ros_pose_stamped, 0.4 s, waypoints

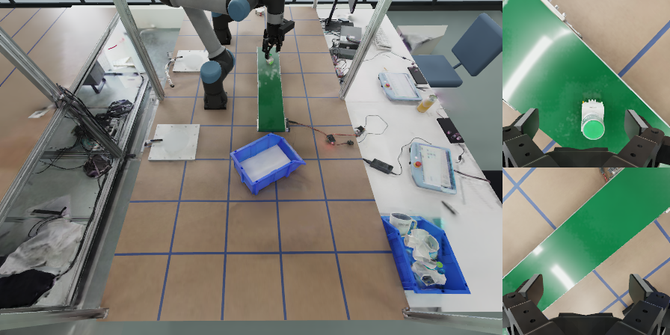R 336 -356 326, 2 -3 -100, -67 -74 1, 85. L 364 -28 158, 0 0 -100, 66 -75 -1, 85. Camera 216 -1420 996, 0 50 -86, 100 -1 0
right_pose: {position: {x: 0.3363, y: -0.3561, z: 0.3263}, orientation: {x: 0.933, y: -0.358, z: 0.015, w: 0.009}}
right_gripper: {position: 0.0850}
left_pose: {position: {x: 0.3641, y: -0.0277, z: 0.1584}, orientation: {x: -0.936, y: -0.352, z: 0.002, w: 0.002}}
left_gripper: {position: 0.0848}

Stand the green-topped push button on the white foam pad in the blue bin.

right_pose: {position: {x: 0.3363, y: -0.3561, z: 0.3262}, orientation: {x: 0.933, y: -0.358, z: 0.015, w: 0.009}}
left_pose: {position: {x: 0.3860, y: 0.1694, z: 0.2172}, orientation: {x: -0.899, y: -0.437, z: 0.002, w: 0.002}}
left_gripper: {position: 0.0850}
